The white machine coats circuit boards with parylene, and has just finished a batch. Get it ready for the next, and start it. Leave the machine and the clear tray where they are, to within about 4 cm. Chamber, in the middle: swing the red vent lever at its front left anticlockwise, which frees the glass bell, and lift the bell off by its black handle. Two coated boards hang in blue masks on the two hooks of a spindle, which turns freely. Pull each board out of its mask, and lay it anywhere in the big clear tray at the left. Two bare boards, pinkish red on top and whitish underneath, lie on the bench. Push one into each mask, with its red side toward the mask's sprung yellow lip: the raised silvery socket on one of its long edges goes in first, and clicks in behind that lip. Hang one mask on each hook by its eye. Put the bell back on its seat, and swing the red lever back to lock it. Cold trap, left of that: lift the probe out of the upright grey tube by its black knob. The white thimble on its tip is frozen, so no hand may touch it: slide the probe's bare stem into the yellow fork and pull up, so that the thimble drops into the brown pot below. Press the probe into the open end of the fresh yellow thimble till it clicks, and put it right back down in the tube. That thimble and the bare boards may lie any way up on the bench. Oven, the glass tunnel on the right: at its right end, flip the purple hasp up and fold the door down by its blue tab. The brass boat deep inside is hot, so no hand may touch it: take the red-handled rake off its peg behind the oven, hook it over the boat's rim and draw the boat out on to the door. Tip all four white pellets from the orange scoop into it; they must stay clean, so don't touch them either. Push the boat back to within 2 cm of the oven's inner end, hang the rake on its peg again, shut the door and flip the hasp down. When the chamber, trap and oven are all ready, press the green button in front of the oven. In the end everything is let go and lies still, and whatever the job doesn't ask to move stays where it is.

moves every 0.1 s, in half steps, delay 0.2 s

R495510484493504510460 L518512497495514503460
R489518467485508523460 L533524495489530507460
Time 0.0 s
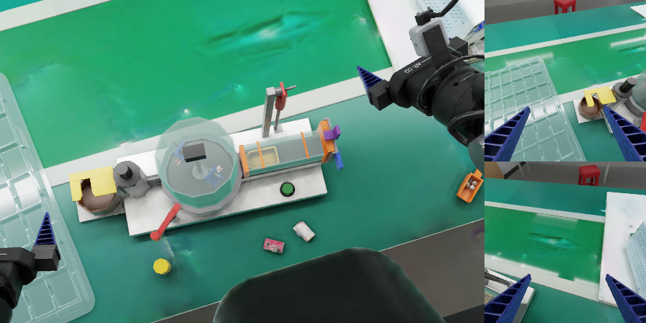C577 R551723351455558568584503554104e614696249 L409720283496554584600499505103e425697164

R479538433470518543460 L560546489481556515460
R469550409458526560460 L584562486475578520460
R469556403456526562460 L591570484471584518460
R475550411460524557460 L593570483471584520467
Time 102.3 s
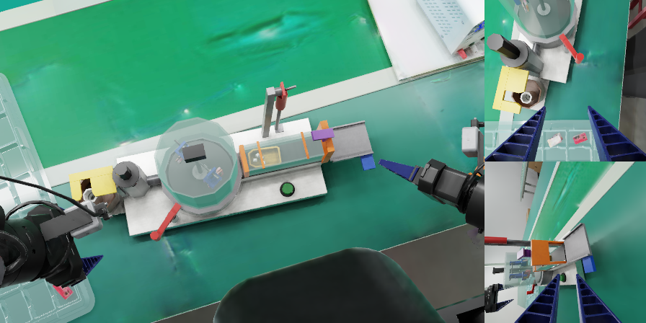C577 R555752312427545551553584503024e607699217 L435741275542588521543501410059e395679199

R490560512507500498500
R473554519
R466534527e475528528
R471498520502502494500
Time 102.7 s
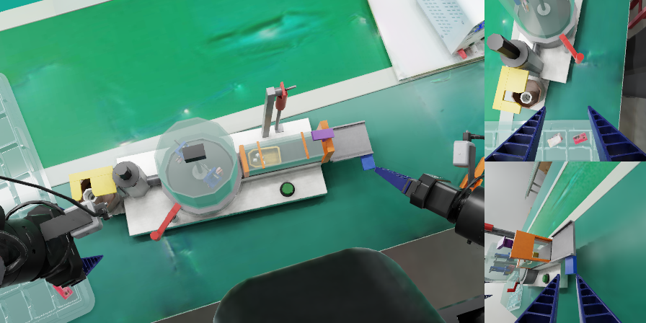C577 R555762312427541555556582513024e600704216 L435741275542588521543501410059e395679199

R483472509504502487500
R480450498508498475500
R469436493509498469500
R448436486511496470500
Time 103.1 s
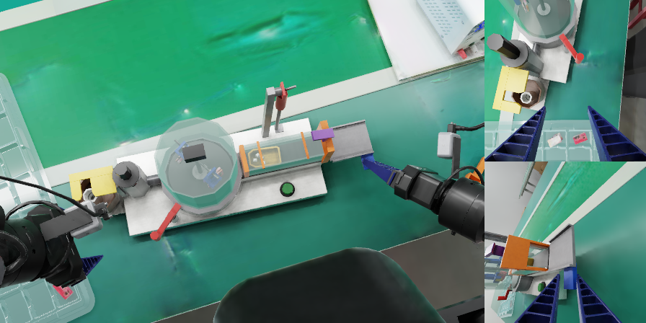C577 R551762315432547557563576513024e599705216 L435741275542588521543501410059e395679199

R436444483509496471500
R434460484508498473500
R433472486510498476500
R445482489505498489500
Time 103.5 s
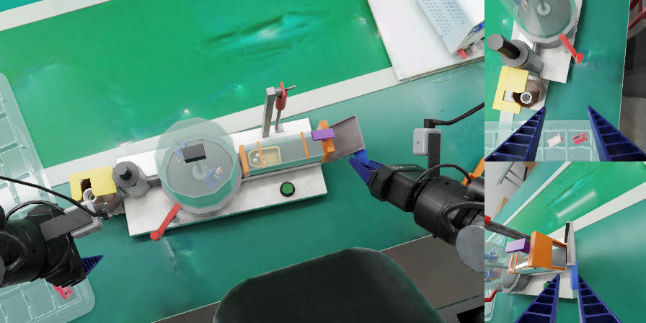C577 R542752313445559559580557517024e600702211 L435741275542588521543501410059e395679199

R459488491e490508505
R482498497e506500506
R492498498
R505490497
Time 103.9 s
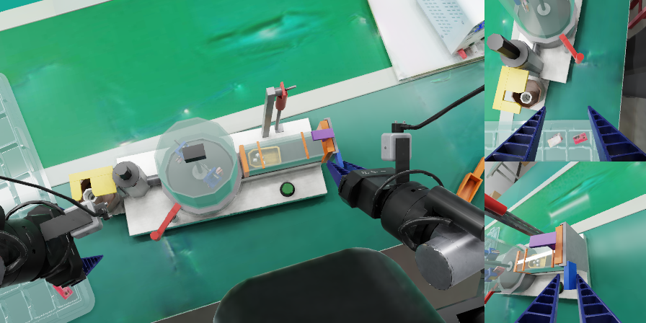C577 R533749311450561561584550519024e593706210 L435741275542588521543501410059e395679199

R518484495499498504500
R525456499497500516500
R528432504494502525500
R508456507496502520500
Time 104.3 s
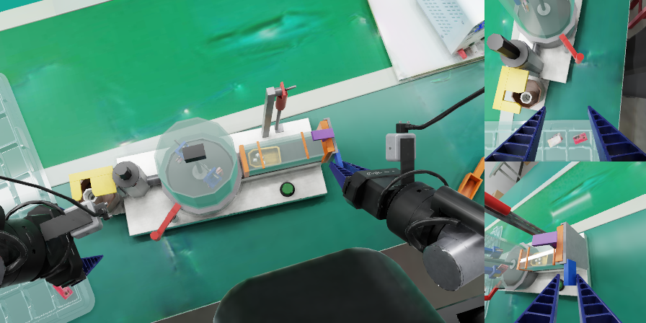C577 R535746310447560559582554520024e597704210 L435741275542588521543501410059e395679199

R481484507498500514500
R439504508495500515477
R414516515495502517477
R425520527496500513490
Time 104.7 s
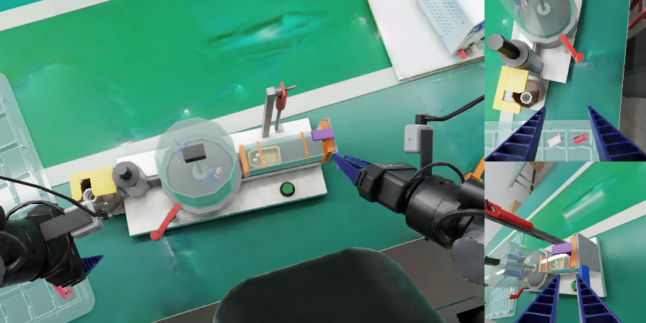C577 R533739311439554558574565517017e601702212 L435741275542588521543501410059e395679199

R452522540
R484512537e500514542
R503502526e515500532
R522490517
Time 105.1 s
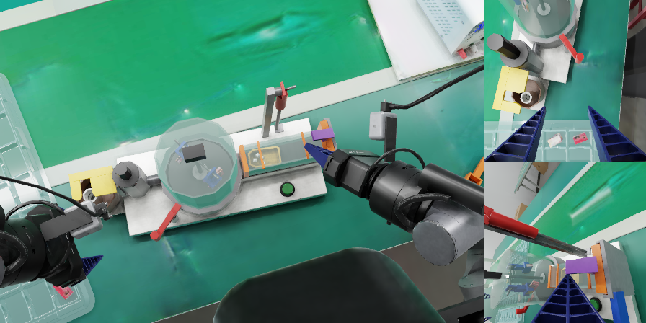C577 R521742318435550557569571516000e594709219 L435741275542588521543501410059e395679199

R535478517
R546482520
R545490518
R540496519
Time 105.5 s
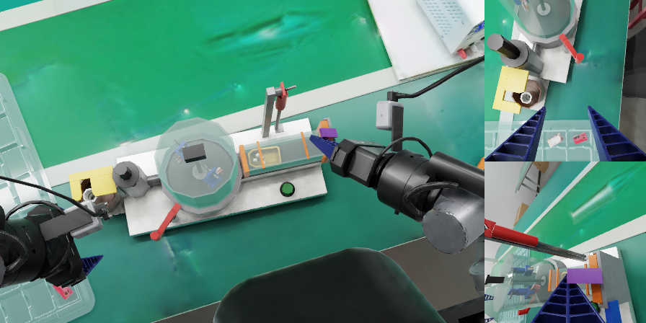C577 R524740320434551556568571516000e598708224 L435741275542588521543501410059e395679199

R538502520
R526500516
R522500517503504497500
R510496503505504497500
